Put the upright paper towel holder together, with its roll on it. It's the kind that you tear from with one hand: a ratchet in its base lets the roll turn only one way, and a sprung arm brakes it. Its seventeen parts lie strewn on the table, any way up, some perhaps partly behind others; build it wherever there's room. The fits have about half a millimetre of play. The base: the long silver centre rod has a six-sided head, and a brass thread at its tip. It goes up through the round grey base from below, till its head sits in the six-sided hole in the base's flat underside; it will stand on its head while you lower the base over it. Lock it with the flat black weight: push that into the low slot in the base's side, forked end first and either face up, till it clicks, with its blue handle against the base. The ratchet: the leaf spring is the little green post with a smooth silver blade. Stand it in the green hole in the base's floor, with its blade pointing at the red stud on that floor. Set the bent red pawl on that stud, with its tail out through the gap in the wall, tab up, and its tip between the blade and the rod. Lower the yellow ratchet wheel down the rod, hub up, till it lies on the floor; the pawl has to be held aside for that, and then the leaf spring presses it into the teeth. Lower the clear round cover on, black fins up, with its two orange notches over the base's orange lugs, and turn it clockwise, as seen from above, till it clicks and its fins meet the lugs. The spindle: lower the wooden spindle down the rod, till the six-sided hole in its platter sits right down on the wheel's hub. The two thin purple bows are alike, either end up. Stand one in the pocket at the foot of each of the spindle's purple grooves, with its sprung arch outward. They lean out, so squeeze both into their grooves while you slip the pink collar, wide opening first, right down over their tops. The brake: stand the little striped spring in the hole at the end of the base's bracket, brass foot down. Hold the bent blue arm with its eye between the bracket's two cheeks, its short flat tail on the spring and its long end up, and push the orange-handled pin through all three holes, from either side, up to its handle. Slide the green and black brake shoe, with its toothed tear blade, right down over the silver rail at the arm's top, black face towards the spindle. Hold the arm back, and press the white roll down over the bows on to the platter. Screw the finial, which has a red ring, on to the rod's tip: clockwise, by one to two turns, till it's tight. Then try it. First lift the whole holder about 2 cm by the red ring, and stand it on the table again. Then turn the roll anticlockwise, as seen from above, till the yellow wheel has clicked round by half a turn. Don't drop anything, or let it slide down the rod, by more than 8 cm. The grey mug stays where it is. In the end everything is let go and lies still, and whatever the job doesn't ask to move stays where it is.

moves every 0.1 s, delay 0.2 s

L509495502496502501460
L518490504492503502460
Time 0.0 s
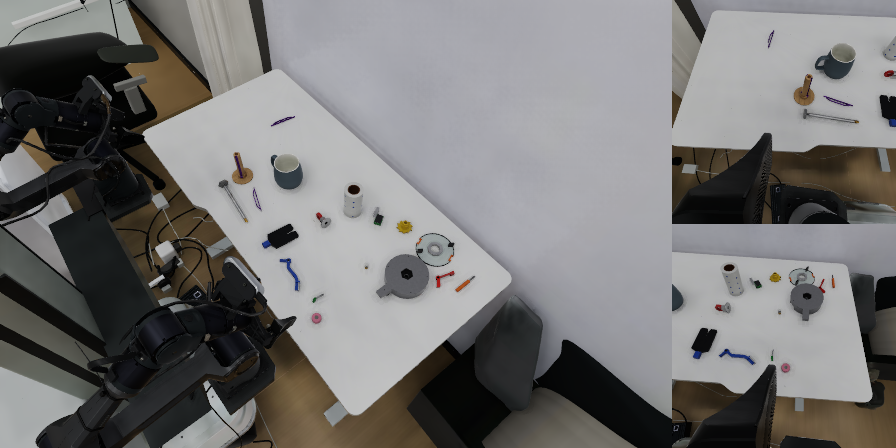C557 R467684330557564552570496428100 L369685443556568547566497425100

L530486508489504504460
L540482510488505503472
L539484509489505502485
L542488506490505502495
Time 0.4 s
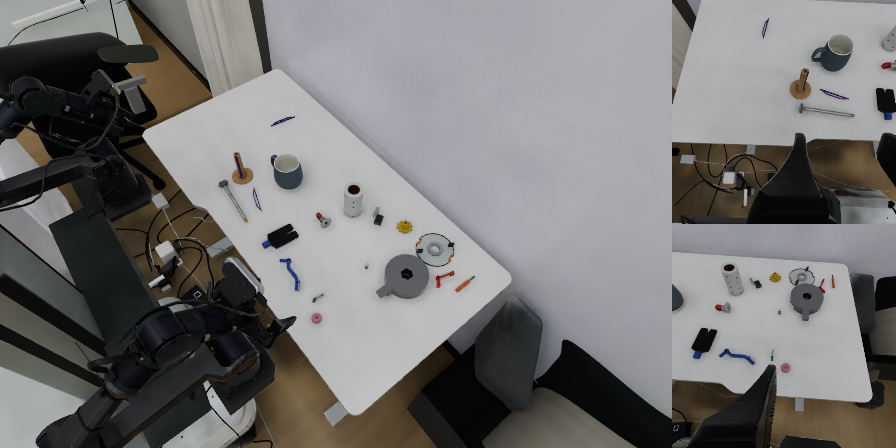C557 R467684330557564552570496428100 L375683445553576538564493424045

L544493505490504503500
L547495504490503504500
L548499504491501505500
L548502501492502505500
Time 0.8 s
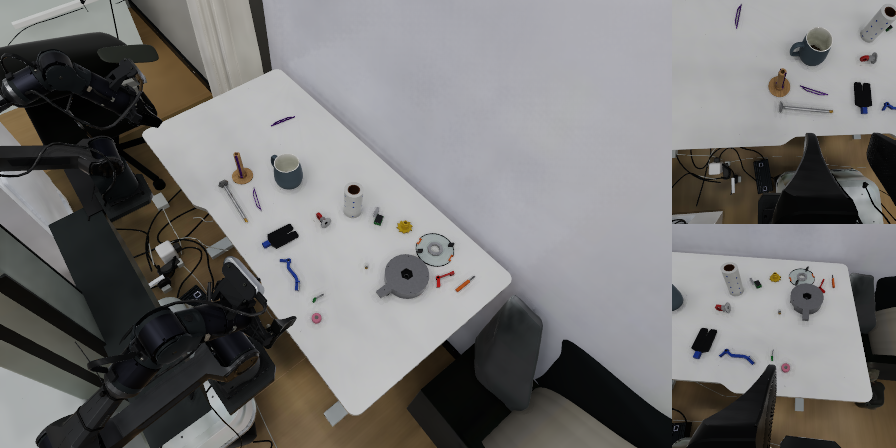C557 R467684330557564552570496428100 L388681447550583524560487421040

L549505497491503504500
L535503497494501502500
L534506495494501502500
L537510492494501503500
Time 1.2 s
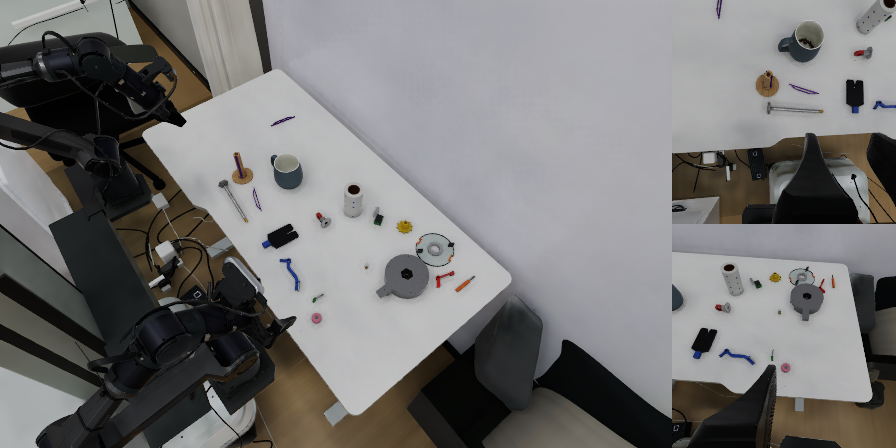C557 R467684330557564552570496428100 L401683447544588516559485421040

L543514490493502504500
L532509493495501502500
L531512491495501502500
L533516488495501504500
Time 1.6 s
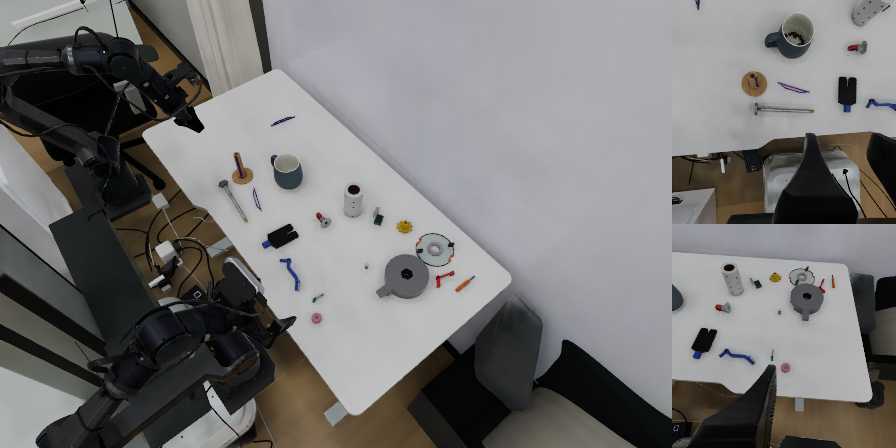C557 R467684330557564552570496428100 L411687446538592510558484420040

L539520485494501504500
L529515488496500503500
L527517487496500503500
L529520484496501503500
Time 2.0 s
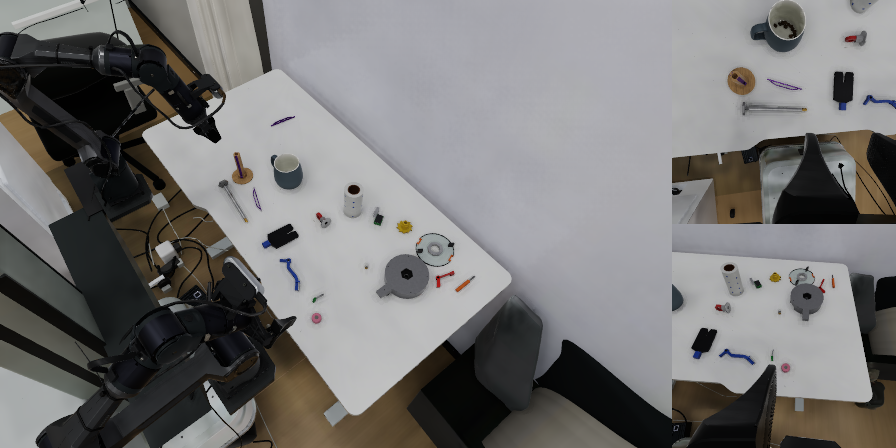C557 R467684330557564552570496428100 L420694442533594505558484420040

L533526482496501504500
L525519486497500502500
L523520484497500503500
L524523482497500504500
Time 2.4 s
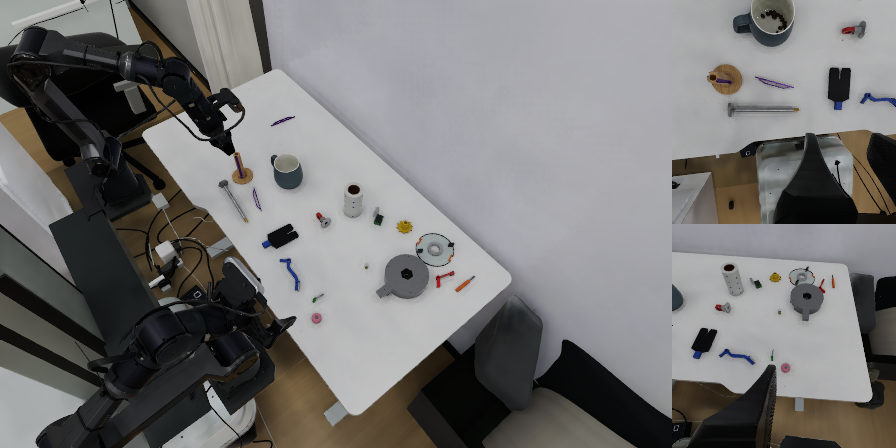C557 R467684330557564552570496428100 L427701438527596502558485420040

L527530479497501505500
L520522484497500503500
L518523483498500503500
L518526480498500503500
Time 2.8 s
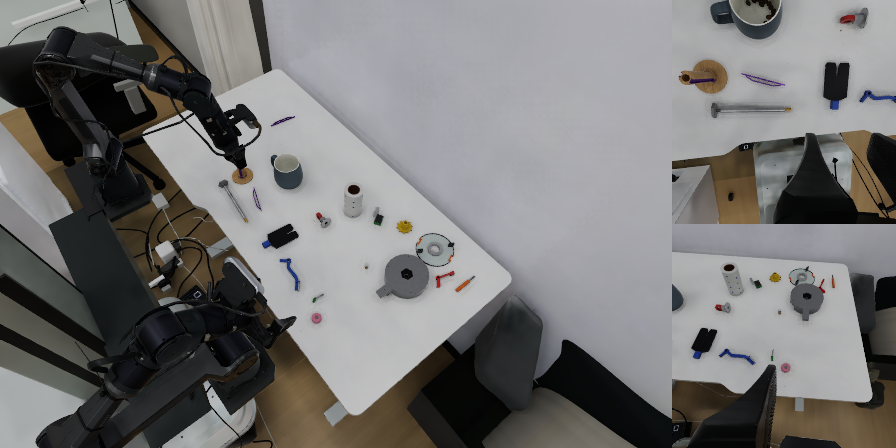C557 R467684330557564552570496428100 L433709434521598499557487419040

L521533476497500504500
L516524483498500503500
L514525482498500503500
L513528480498500503500
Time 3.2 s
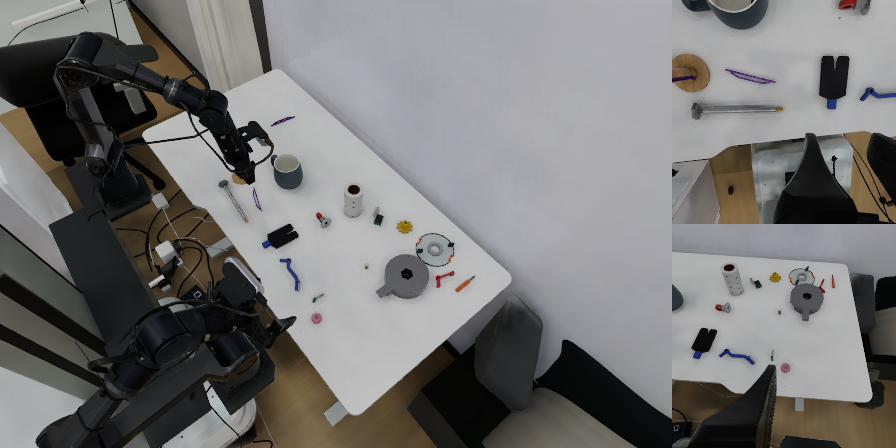C557 R467684330557564552570496428100 L437718428516599498557489419040

L514535476498500504500
L511526481499500503500
L509526481499499503500
L508530479499499503500
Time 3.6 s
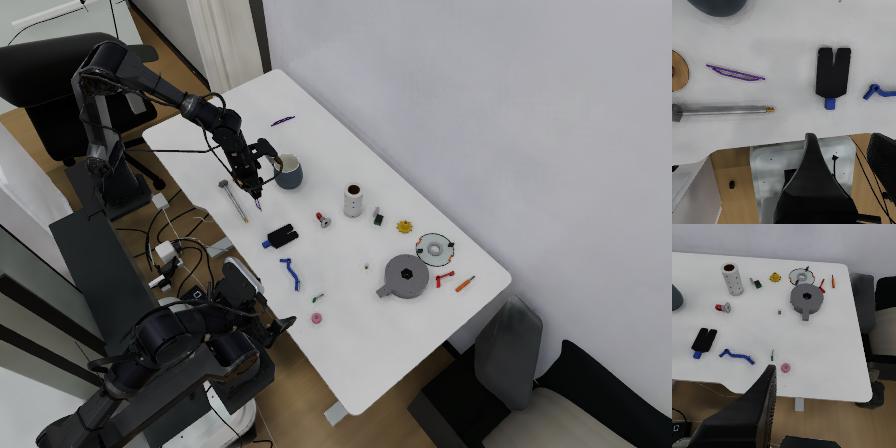C557 R467684330557564552570496428100 L440728423510599497557492418040

L508537476499500504500
L506527482499500503500
L504526482499500503500
L503526482499500503500
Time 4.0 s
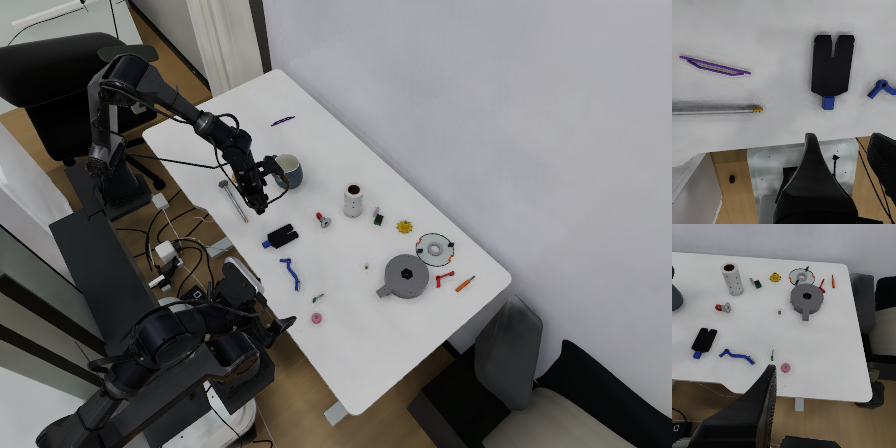C557 R467684330557564552570496428100 L441738417505600497556495418040

L503528481
L502526483500499503500
L503519487
L502515489
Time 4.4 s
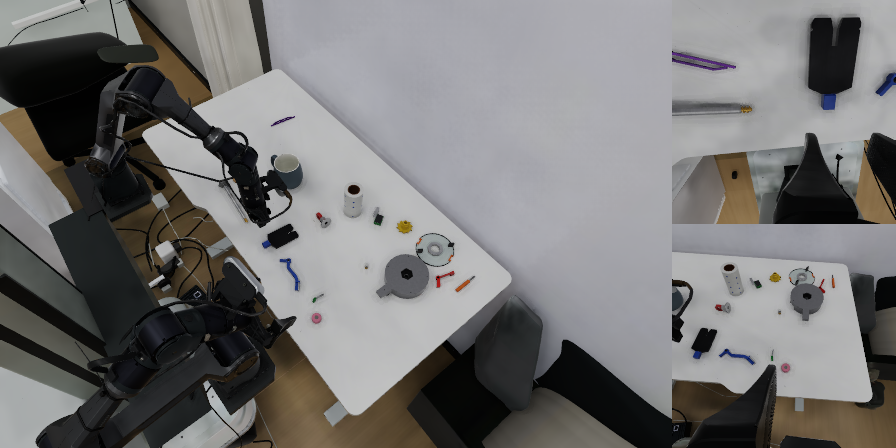C557 R467684330557564552570496428100 L441746413501600497556497417040

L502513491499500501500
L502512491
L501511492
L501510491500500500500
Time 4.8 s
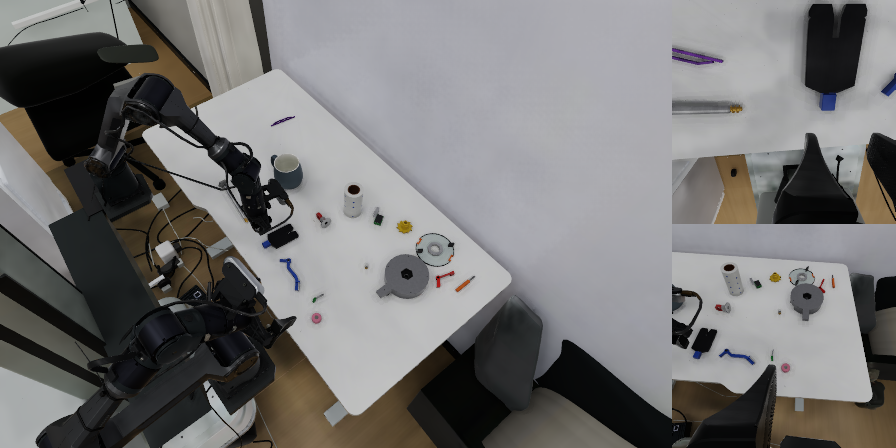C557 R467684330557564552570496428100 L441750411499600497556498417040

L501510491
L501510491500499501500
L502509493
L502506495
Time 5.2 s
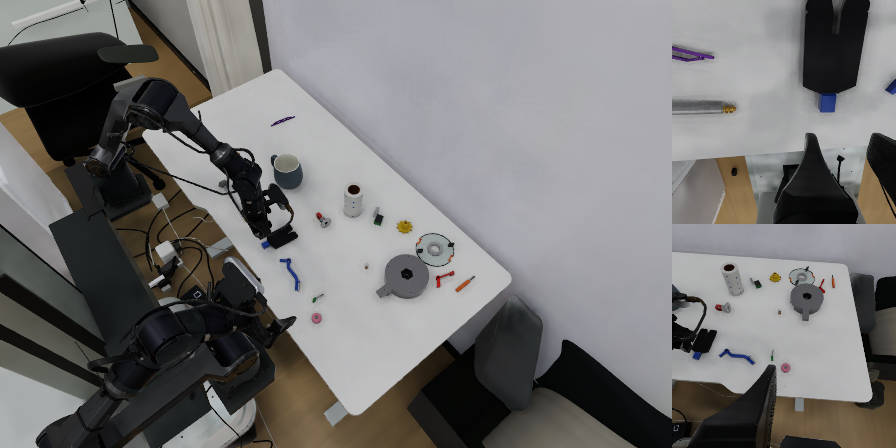C557 R467684330557564552570496428100 L440753409498600497556499417040

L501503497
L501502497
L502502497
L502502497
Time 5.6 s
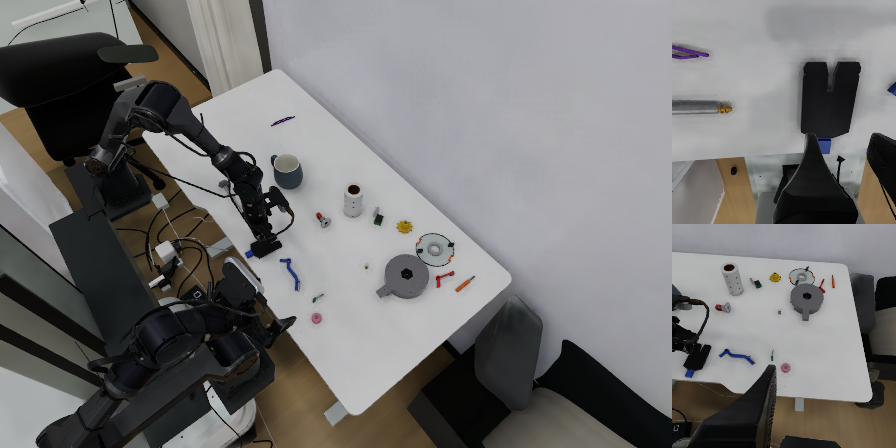C557 R467684330557564552570496428100 L440754409498600497556499417040

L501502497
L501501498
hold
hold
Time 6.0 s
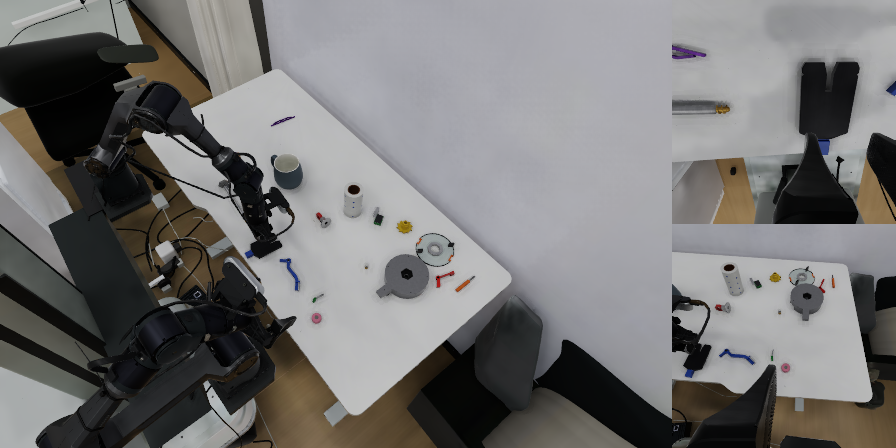C557 R467684330557564552570496428100 L441754408498600497557499418040

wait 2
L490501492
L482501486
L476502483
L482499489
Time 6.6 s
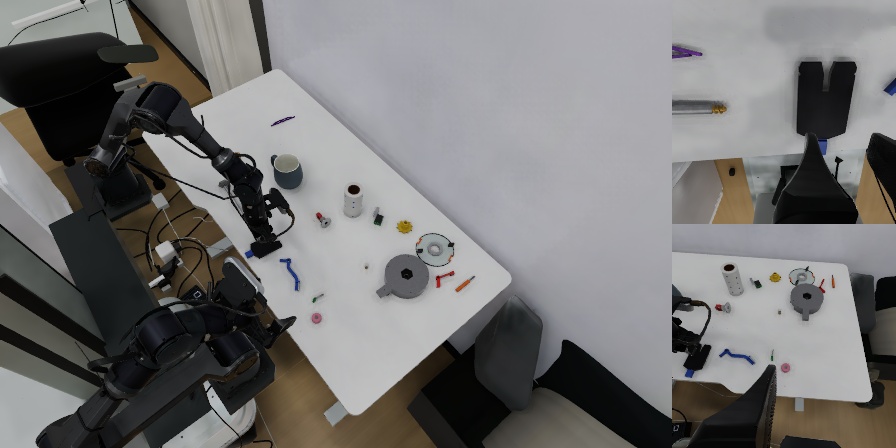C557 R467684330557564552570496428100 L439755406498600497557499418040

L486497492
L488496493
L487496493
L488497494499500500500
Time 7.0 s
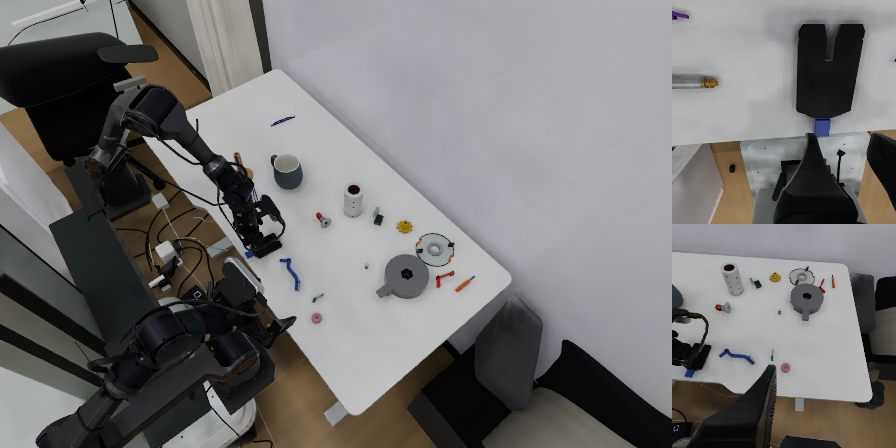C557 R467684330557564552570496428100 L434756402498600498556499417040

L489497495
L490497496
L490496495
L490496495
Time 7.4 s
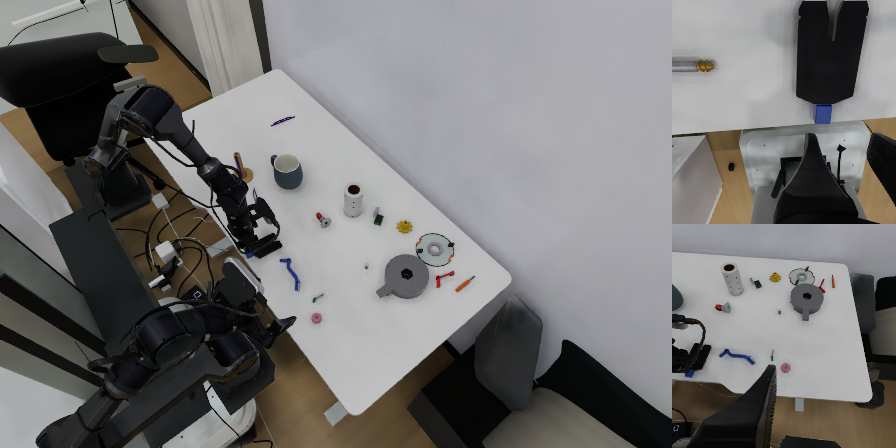C557 R467684330557564552570496428100 L431756400498600497556499417040

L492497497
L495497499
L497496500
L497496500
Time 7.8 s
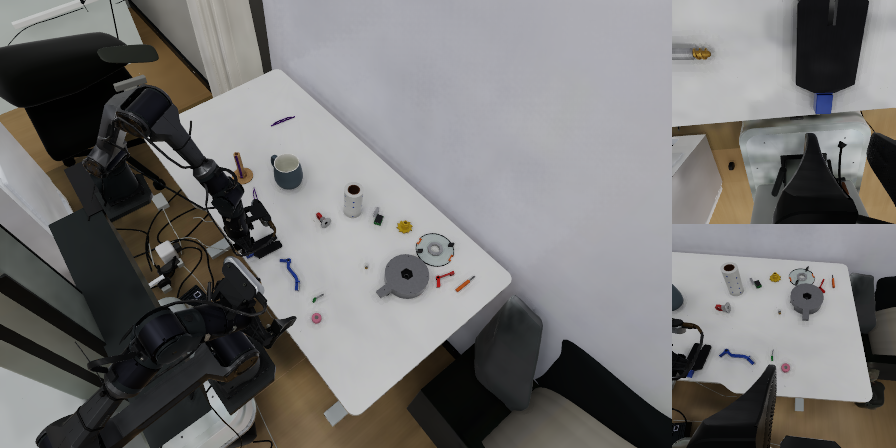C557 R467684330557564552570496428100 L429756399498600497556499417040

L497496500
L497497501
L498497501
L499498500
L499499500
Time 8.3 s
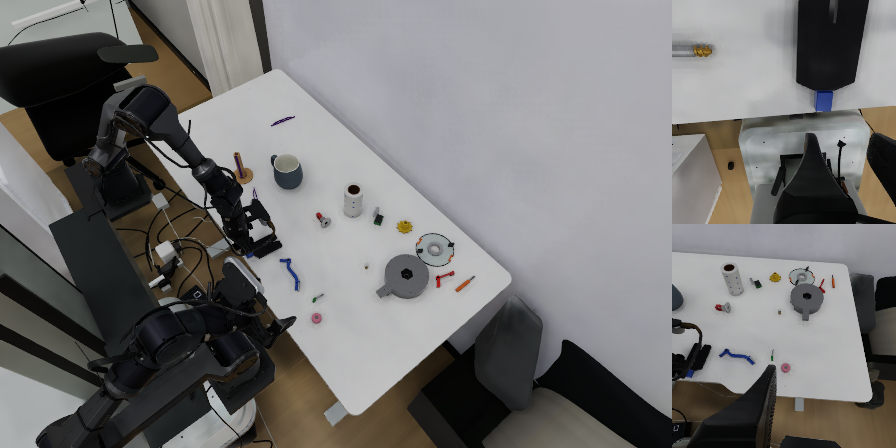C557 R467684330557564552570496428100 L429755399498600497556499417040

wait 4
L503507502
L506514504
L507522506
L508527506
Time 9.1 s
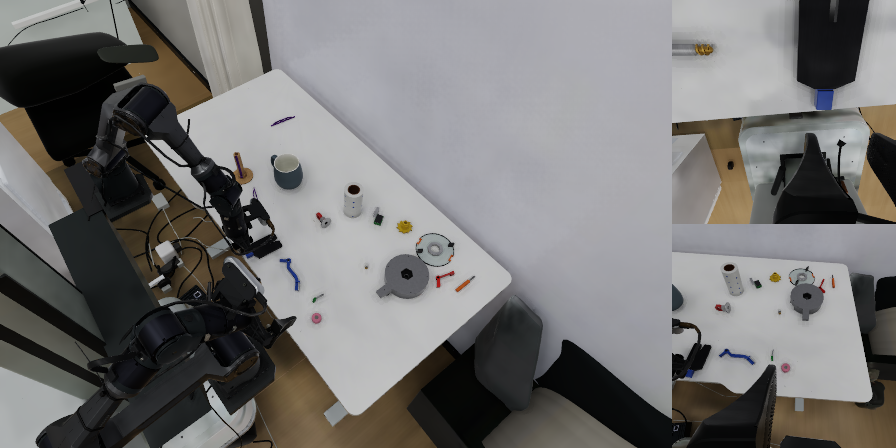C557 R467684330557564552570496428100 L429755399498600497557498418040

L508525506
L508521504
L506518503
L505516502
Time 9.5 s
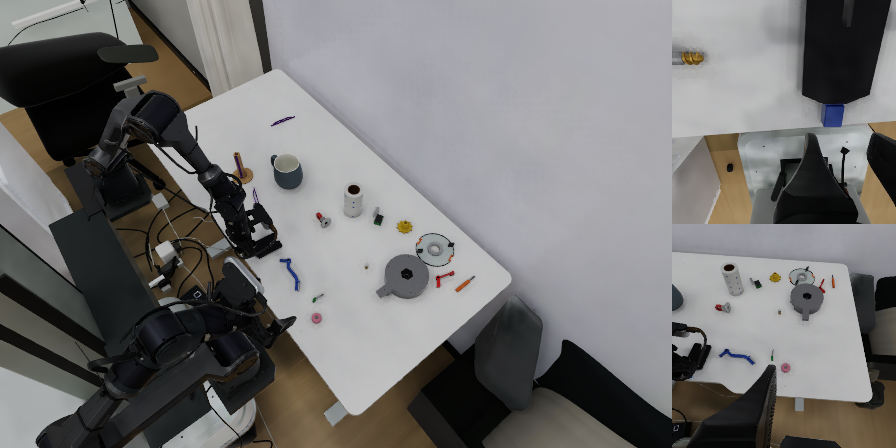C557 R467684330557564552570496428100 L430763400498600497557499418040

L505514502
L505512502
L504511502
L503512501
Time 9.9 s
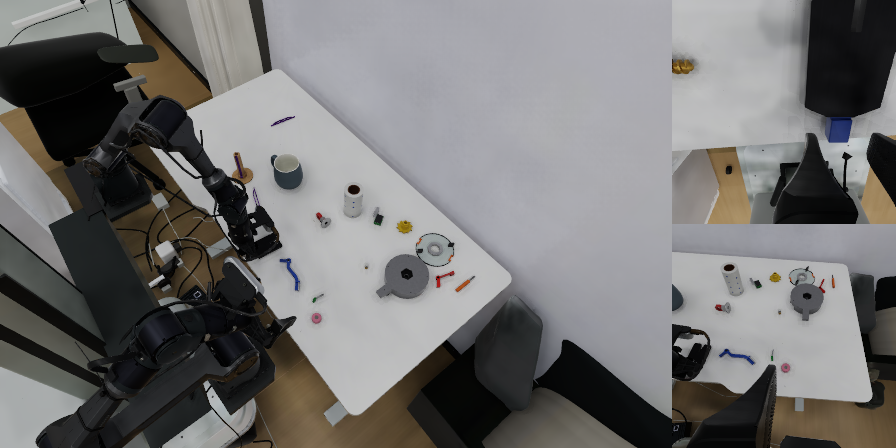C557 R467684330557564552570496428100 L430766400498600497557499418040

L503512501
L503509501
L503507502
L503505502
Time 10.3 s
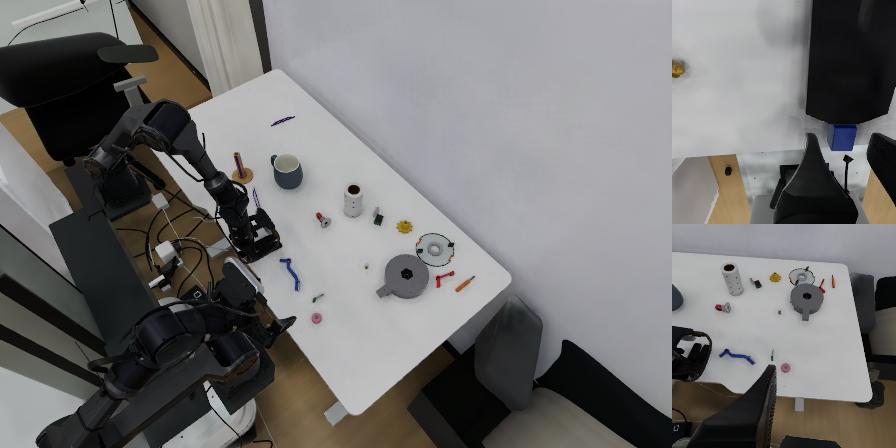C557 R467684330557564552570496428100 L430769400498600497557499418040

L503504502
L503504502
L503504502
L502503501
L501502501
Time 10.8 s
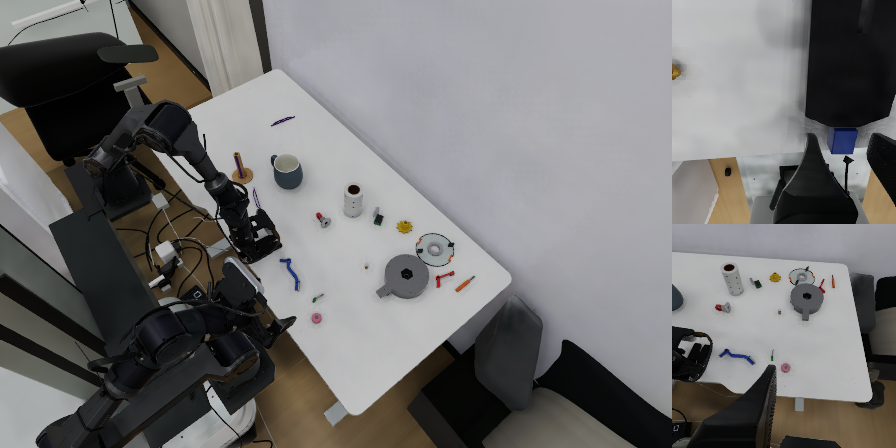C557 R467684330557564552570496428100 L430769400498600497557498418040

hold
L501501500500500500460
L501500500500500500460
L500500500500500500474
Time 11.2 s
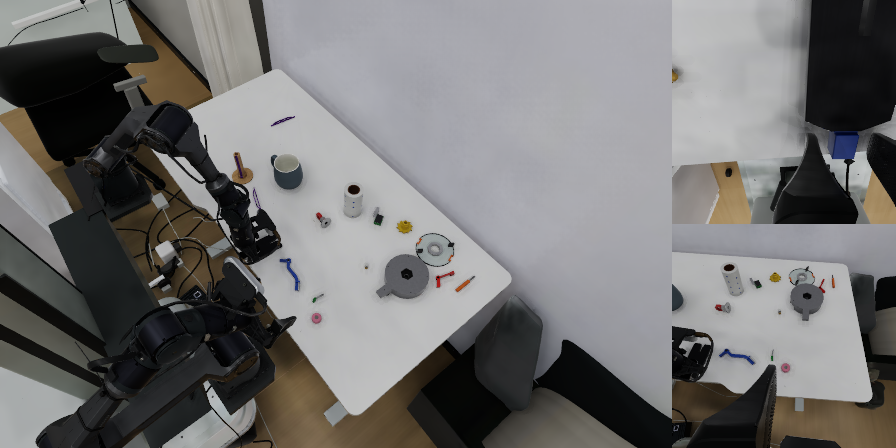C557 R467684330557564552570496428100 L431770400498600497556498417026

L500500500500500500484
L500500500500500500484
L500500500500500500484
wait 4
L500492501
L500485503
L503473512500504500490
L508461521500508498490
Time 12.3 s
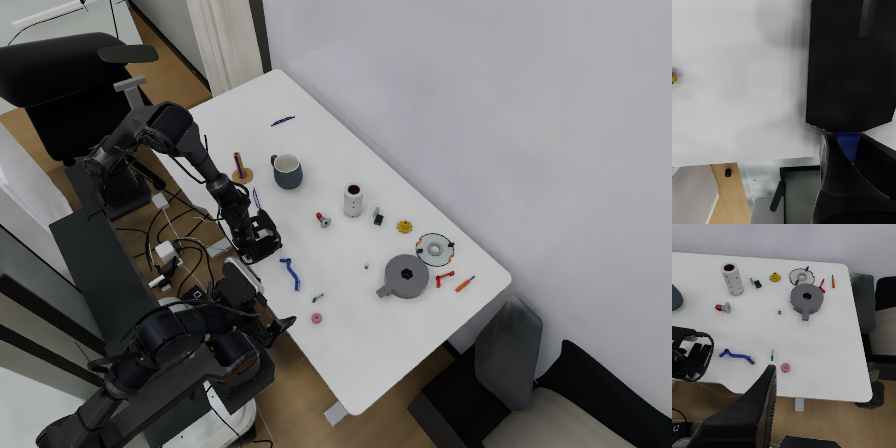C557 R467684330557564552570496428100 L431769401498600497557498418016

L513454535501514497490
L516452545501517496490
L514453553502520496490
L511453557503522495490
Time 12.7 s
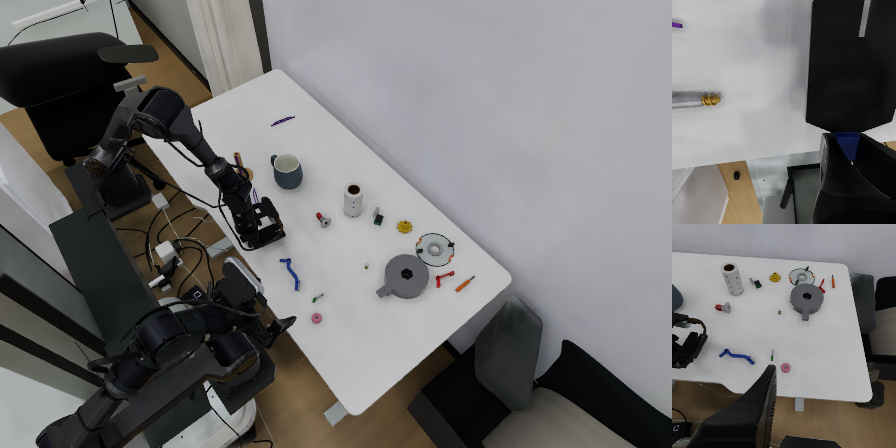C557 R467684330557564552570496428100 L435758409500600496548496412016

L505453558504523496490
L501453558505523496490
L499459552505518496490
L498465546504514497490
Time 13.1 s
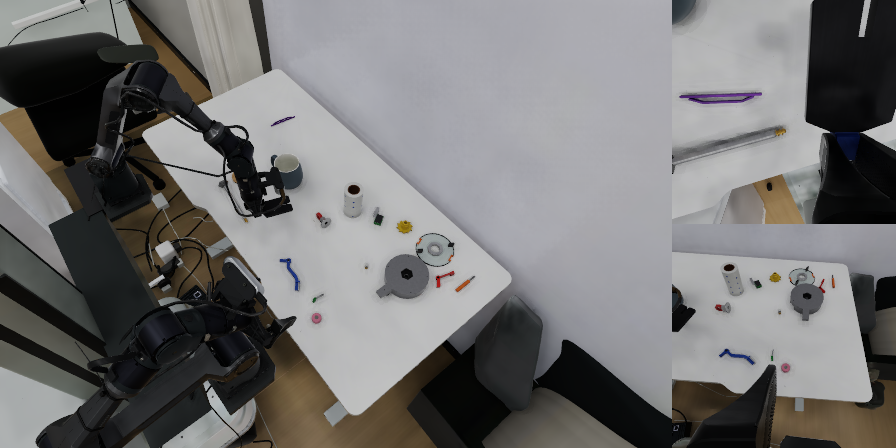C557 R467684330557564552570496428100 L438745428504600498528497404016

L498469541504511497490
L499477528503507498490
L503478529503503497490
L507478534503499496490
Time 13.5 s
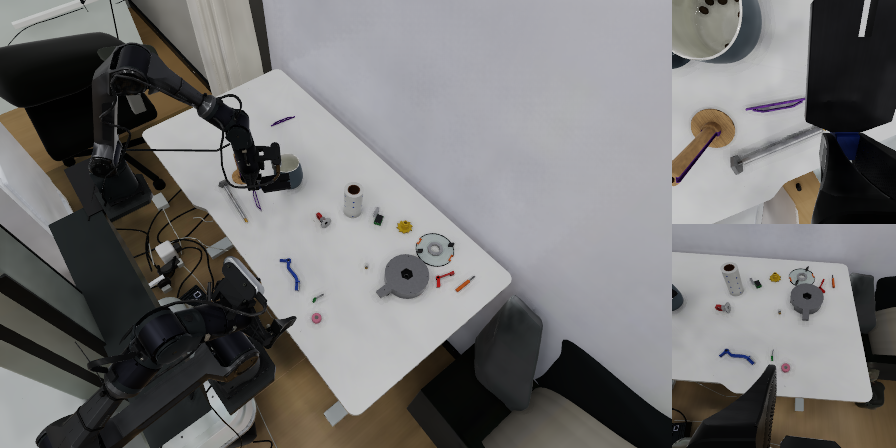C557 R467684330557564552570496428100 L436737442504600499516499401016

L509475541503497495490
L508479533503498496490
L508479533503496496490
L507479536503495496490
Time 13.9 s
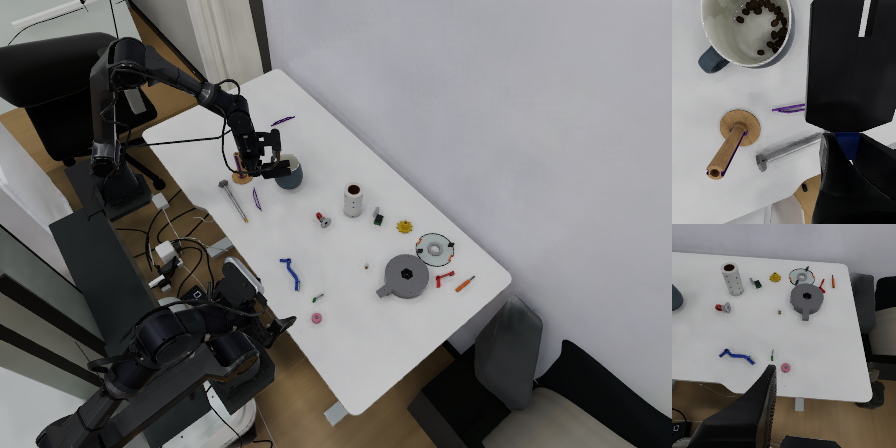C557 R467684330557564552570496428100 L437734453506600501520500402016

L507478542503493496490
L505481533503494496490
L503481533503494497490
L500481536503494497490
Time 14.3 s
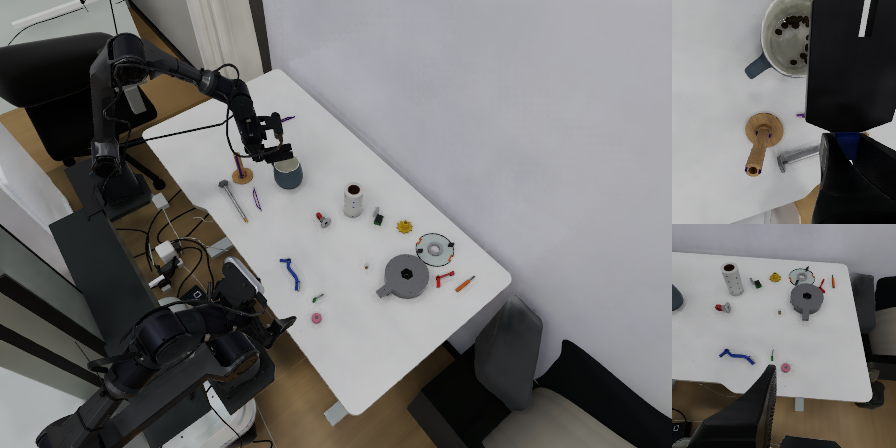C557 R467684330557564552570496428100 L438730464508600503527501404016

L500479542504493497490
L500483534503495497490
L498483534503495498490
L495483536503494498490
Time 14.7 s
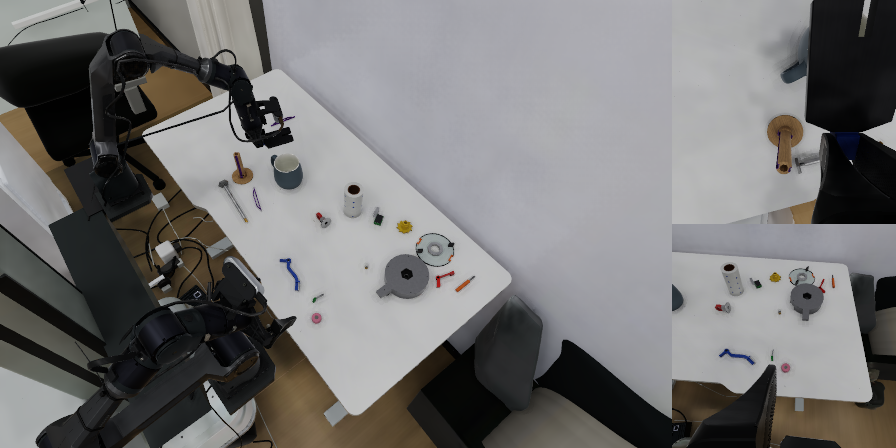C557 R467684330557564552570496428100 L437727474510599505534502406016

L494481541504493498490
L496483533503494498490
L493483533503494498490
L490482536503494498490
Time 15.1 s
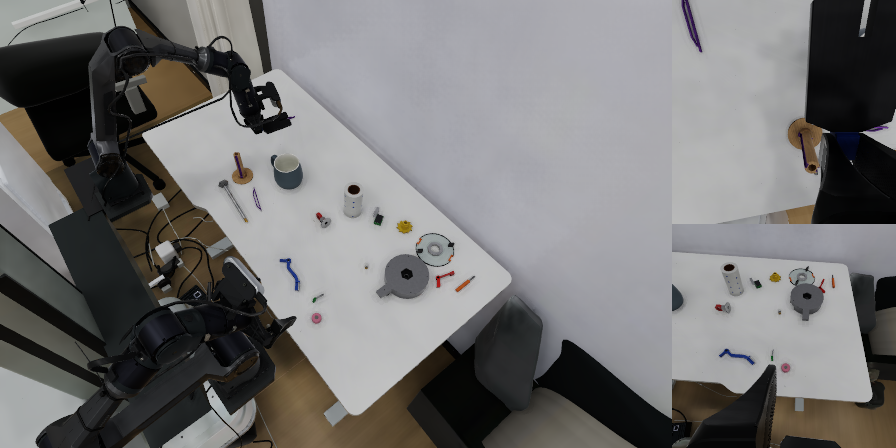C557 R467684330557564552570496428100 L435724485510599508542503409016

L488481540504493498490
L492483532504495498490
L490483531504494499490
L487481534504494499490
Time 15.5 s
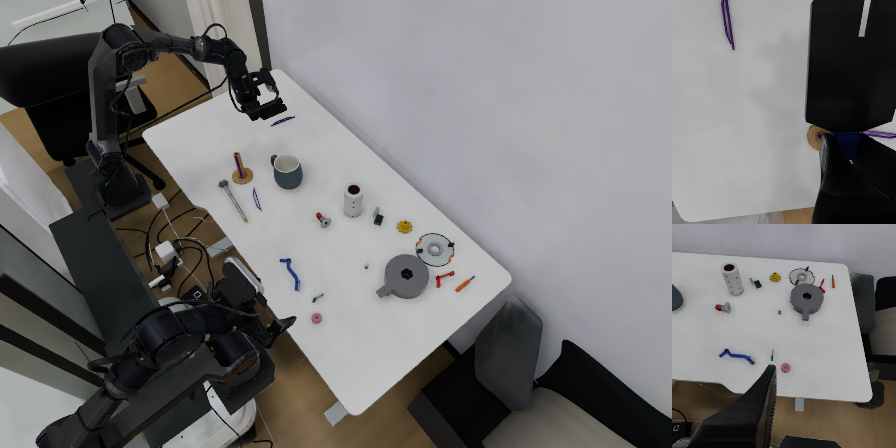C557 R467684330557564552570496428100 L431721496510599510549504413016

L484479538504493499490
L487482531504495498490
L484483531504495499490
L481484533504494499490
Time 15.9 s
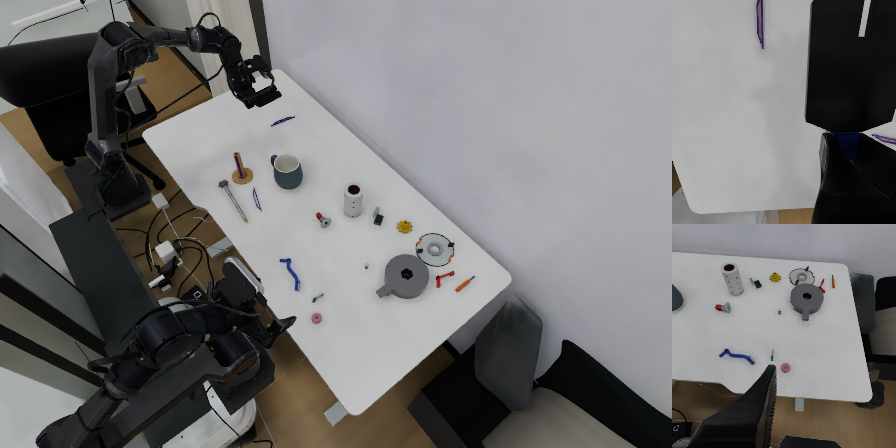C557 R467684330557564552570496428100 L426717505510599512555505417016

L481484533504494499490
L481497529503495500490
L481512523502497501490
L486526511500500502490
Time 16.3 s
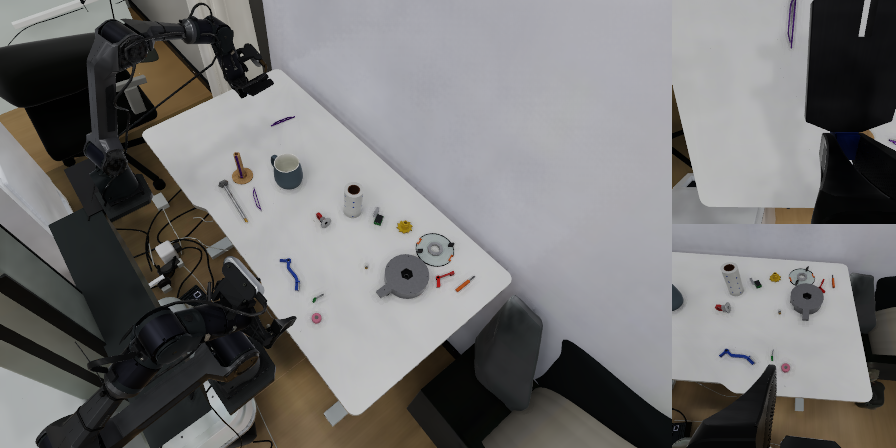C557 R467684330557564552570496428100 L420716514509599514560506420016

L491533503500502502490
L494536497500503502490
L498523498501503501490
L497522497501503501490
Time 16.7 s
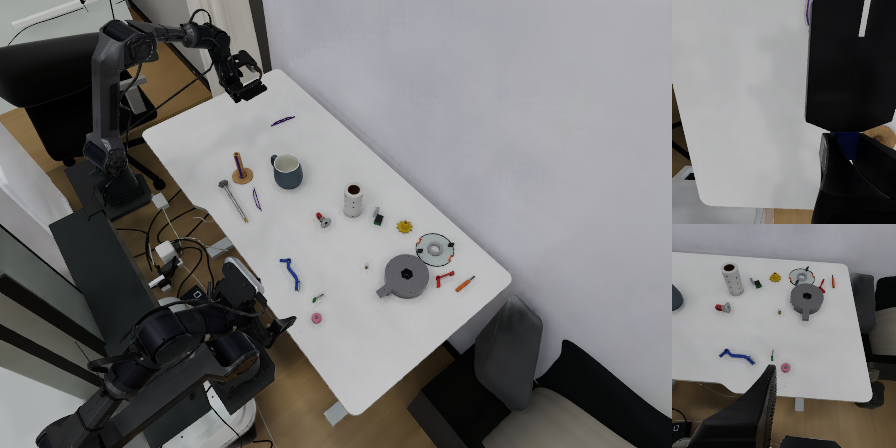C557 R467684330557564552570496428100 L415728515505599510560505421016

L496524496501504501490
L494530493500504501490
L495523495500503501490
L494523493500503501490
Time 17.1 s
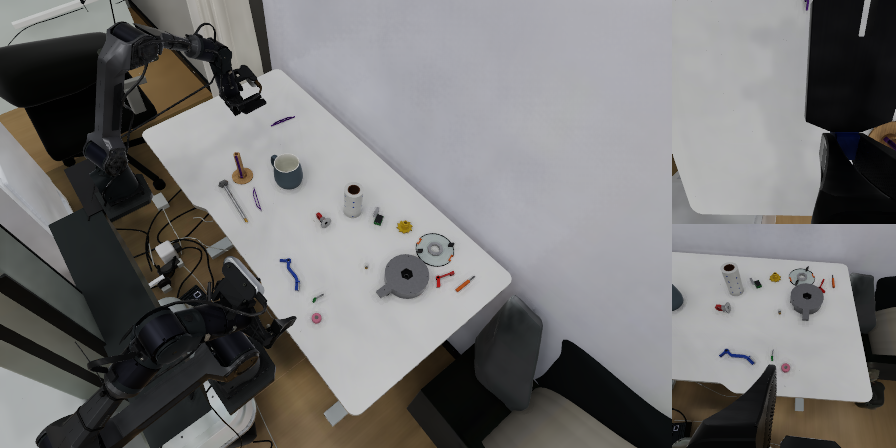C557 R467684330557564552570496428100 L413738512503600507558504419016

L493524492500503501490
L491530489499504501490
L493522492500503501490
L492522489499504501490
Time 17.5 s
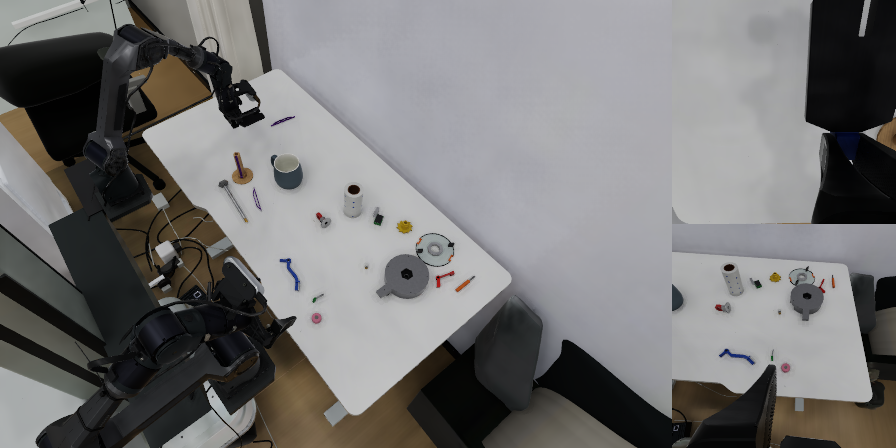C557 R467684330557564552570496428100 L410748507501600504556503417016

L492520490500503501490
L491520489500503501490
L491518489499503501490
L494512493
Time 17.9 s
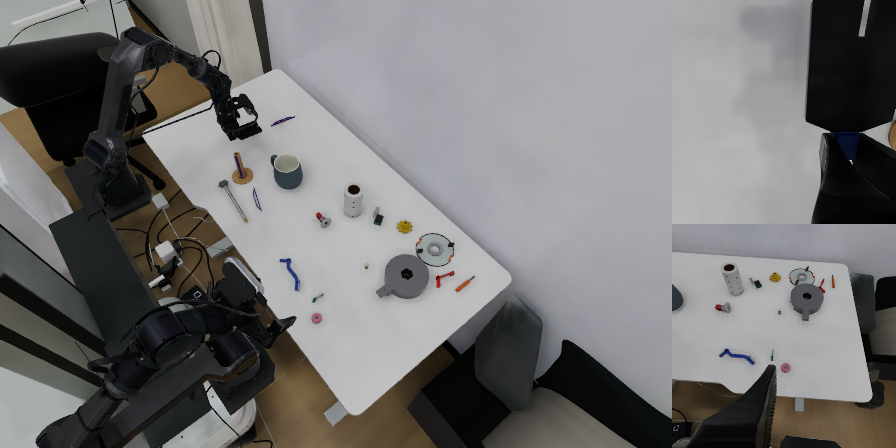C557 R467684330557564552570496428100 L406757503499600501554501416016

L496509496
L497506497501502500490
L497505497
L496505496
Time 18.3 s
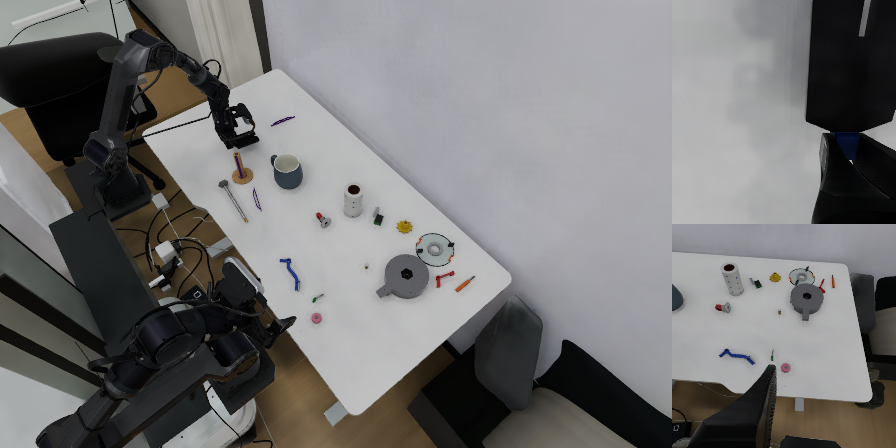C557 R467684330557564552570496428100 L404761500498600499552500415016

L497504496500502500490
L497504497
L497504497
L497503498
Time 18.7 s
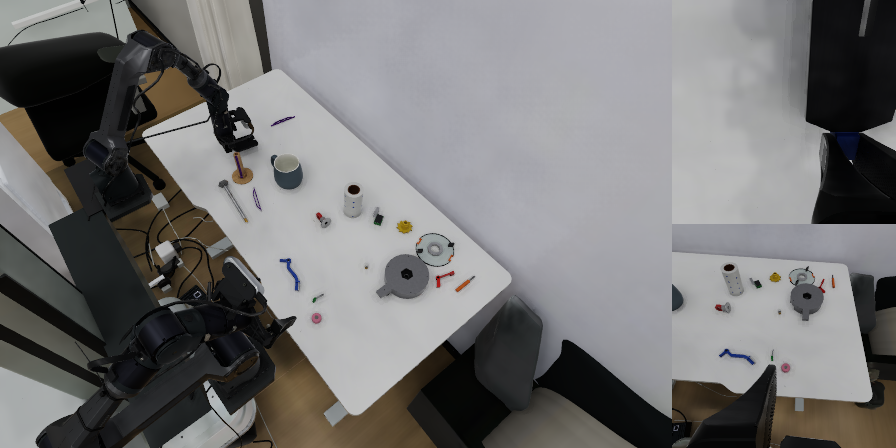C557 R467684330557564552570496428100 L403764498497600498551500414016

L498501499
hold
L500498501
L500497501
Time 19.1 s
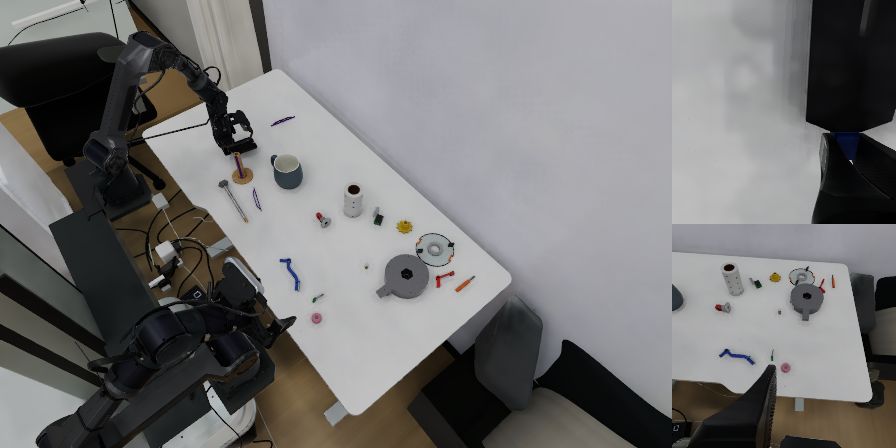C557 R467684330557564552570496428100 L402765497497600498551500414016

L500497501
L500497501
L501497502
L501497503
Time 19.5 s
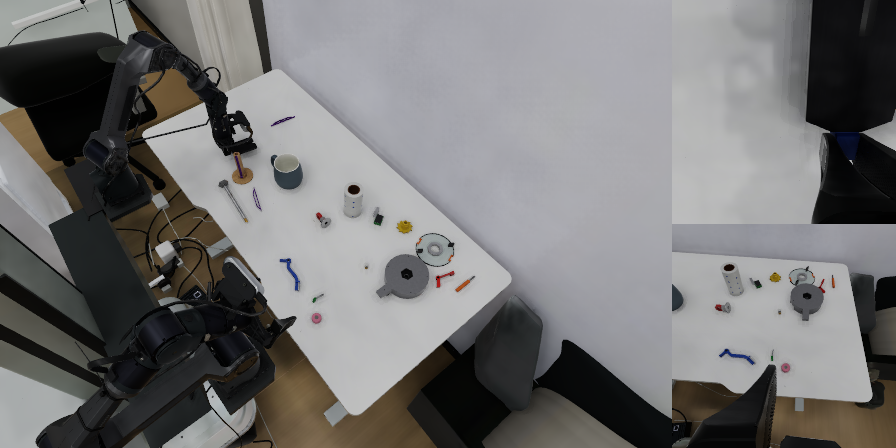C557 R467684330557564552570496428100 L402765497497600498551500414016

L502497502
L501497502
L501498502
hold
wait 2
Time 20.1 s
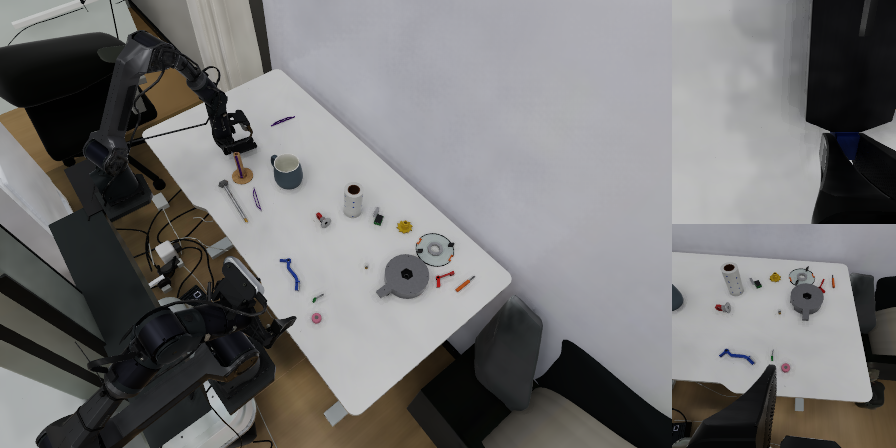C557 R467684330557564552570496428100 L402765497497600499550500414016

L500504500499500500490
L500508500499500499490
L500508500
L501511499498499498490
L501513498498499499490
L501514498498499499490
L501512499
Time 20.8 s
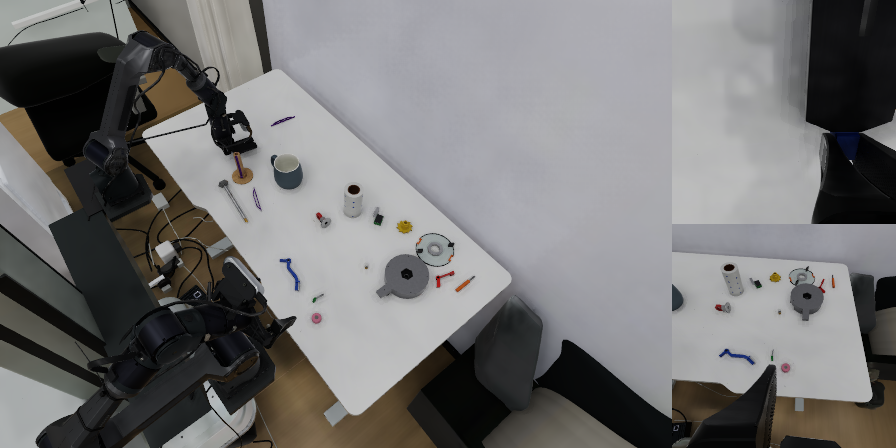C557 R467684330557564552570496428100 L402766497499600498550499413016

L502511501
L502511501499499499490
L502509501
L501507500
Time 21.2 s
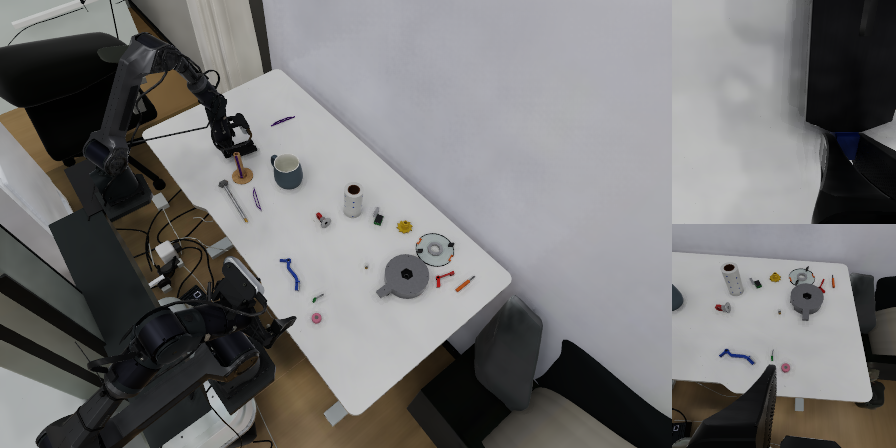C557 R467684330557564552570496428100 L402769497499600497549498413016

L501505500
L501504500
L501504500
L501504500
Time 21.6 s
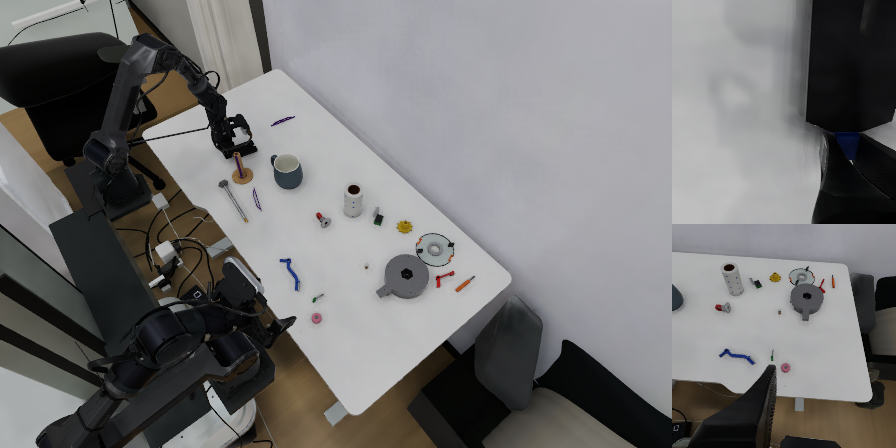C557 R467684330557564552570496428100 L402769497500600497549498413016

L501504500
L501502500
L500502499
L500502498
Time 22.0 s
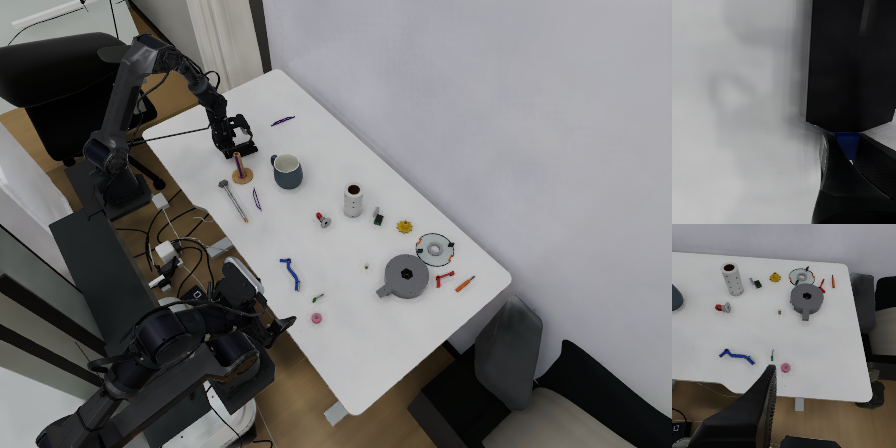C557 R467684330557564552570496428100 L402770498500600497550497413016

L499502498
L499502498
L500502499
L500502499
L499502499
L499502499
L499502499499500500524
L500502499499500500524
L499502498499500500519
L498499499
